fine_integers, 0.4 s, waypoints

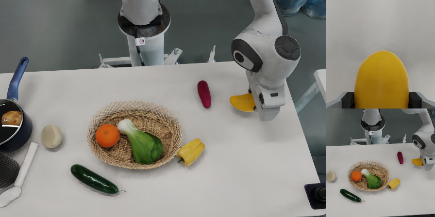R 493 385 71, -4 1 -100, 100 7 -4, 58. Camera 932 50 874, -46 2 -89, 5 100 0
49329,38474,7138,-21154,-22781,295,5794

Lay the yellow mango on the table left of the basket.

50286,38750,5010,-21566,-22807,93,5258
